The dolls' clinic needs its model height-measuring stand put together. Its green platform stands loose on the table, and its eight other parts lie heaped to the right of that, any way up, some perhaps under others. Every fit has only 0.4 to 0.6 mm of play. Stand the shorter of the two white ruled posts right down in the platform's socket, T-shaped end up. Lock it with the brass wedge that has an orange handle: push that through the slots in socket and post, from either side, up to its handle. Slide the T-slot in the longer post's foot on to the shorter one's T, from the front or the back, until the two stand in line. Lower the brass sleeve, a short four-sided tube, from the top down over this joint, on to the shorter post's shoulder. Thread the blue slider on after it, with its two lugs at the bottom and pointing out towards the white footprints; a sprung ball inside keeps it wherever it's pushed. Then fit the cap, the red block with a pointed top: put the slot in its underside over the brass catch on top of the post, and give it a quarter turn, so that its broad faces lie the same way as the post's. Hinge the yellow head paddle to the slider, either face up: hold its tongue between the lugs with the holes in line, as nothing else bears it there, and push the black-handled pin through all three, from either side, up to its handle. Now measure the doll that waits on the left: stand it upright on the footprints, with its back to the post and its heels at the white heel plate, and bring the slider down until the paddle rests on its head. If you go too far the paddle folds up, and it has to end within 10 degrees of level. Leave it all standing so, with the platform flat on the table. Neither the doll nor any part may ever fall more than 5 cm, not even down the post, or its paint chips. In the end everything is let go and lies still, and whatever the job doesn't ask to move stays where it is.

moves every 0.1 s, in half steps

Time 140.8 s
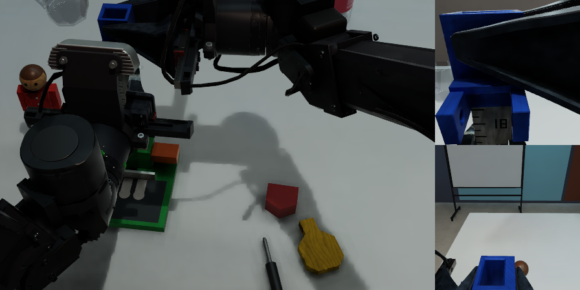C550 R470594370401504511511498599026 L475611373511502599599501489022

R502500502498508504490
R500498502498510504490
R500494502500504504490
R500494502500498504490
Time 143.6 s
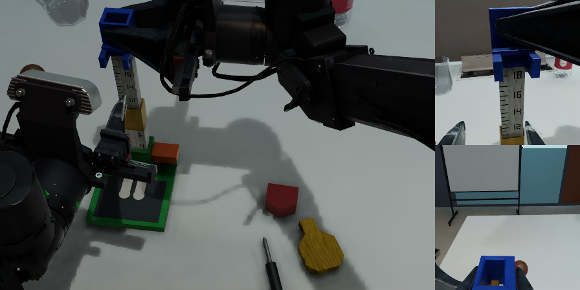C550 R470595370401501513513499599026 L467612363527504596596503472044

L453502483500574504500
L461506485498582504500
L473510486494580502500
L481512489494574502500
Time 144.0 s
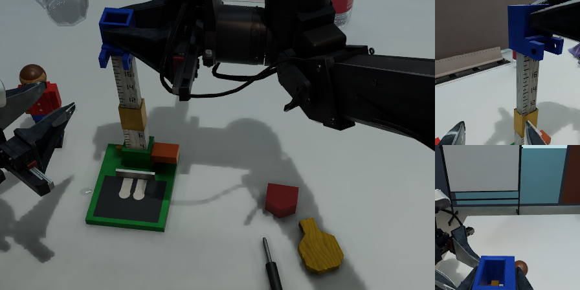C550 R470595370401501513513499599026 L457613363567505574574504433044

L495514492494558500500
L504512496494542498500
L506508496496522498500
L506504494496510500500
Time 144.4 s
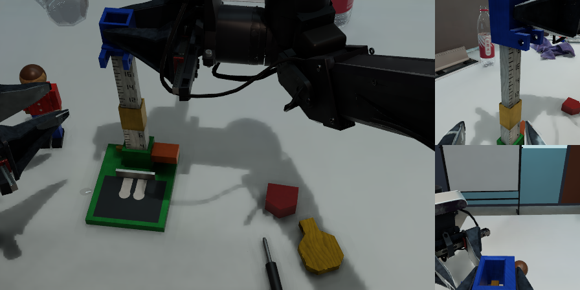C550 R470595370401501513513499599026 L457614362582506557557502418044

L504502496
hold
hold
hold
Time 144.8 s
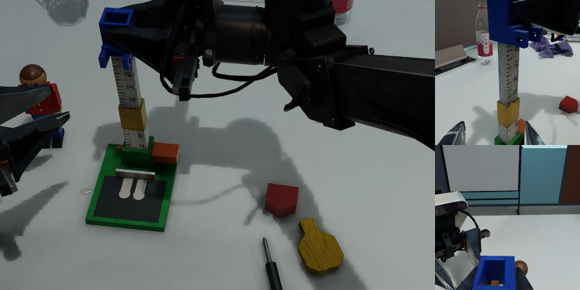C550 R470595370401501513513499599026 L457614362582507557557501418044

R502502500
R506506502
R504508502
R504510500498500498490
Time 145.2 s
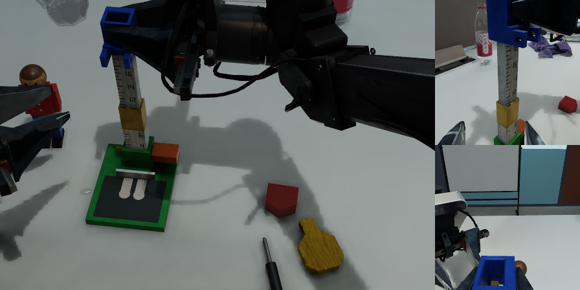C550 R470595371401501514514499599026 L457614362582507556556501417044

R502514500
R502516500
R502516500496500498490
R502518500
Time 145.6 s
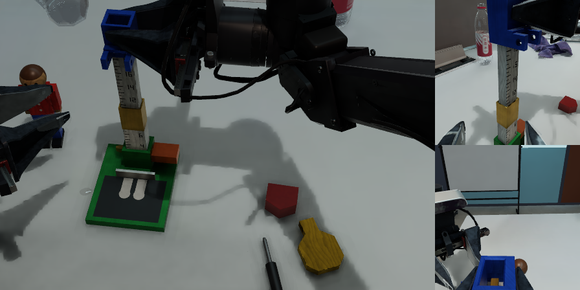C550 R470596370401501514514500599026 L457614362582507556556501417044

R502518502496500498490
R502518502
R502520502494500498490
R502522502494500498490
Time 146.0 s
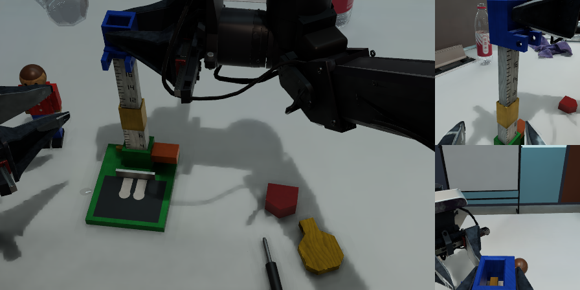C550 R471596370401501514514500599026 L457614362582507556556501417044

R502522502494500498490
R502522502494500498490
R502522502494500496490
R502522500494500496490
